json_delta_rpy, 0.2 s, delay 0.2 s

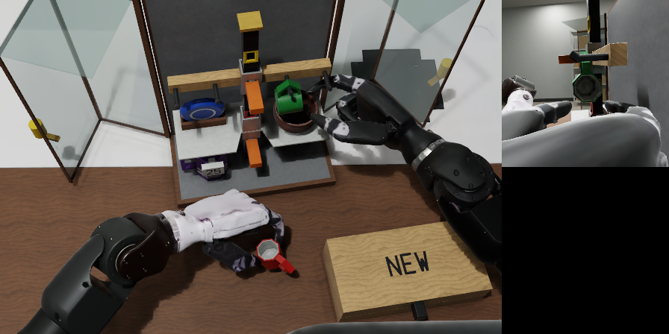R 551 -26 172, -5 96 27, 100 6 -5, 34, tips -27 89 163, -28 146 171, -36 102 114, -47 103 106, -63 105 95. L 390 34 45, -37 -55 -75, 67 -72 19, 30, tips 15 105 154, 13 160 153, 27 113 100, 43 111 100, 65 111 101. Camera 97 54 858, 46 0 -89, 1 -100 0

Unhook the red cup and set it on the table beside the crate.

{"right": {"grip": 0.46}, "left": {"position": {"x": -1.2, "y": -3.2, "z": -8.1}, "rotation": {"roll": 3.3, "pitch": -0.8, "yaw": -1.5}, "grip": 0.18}}
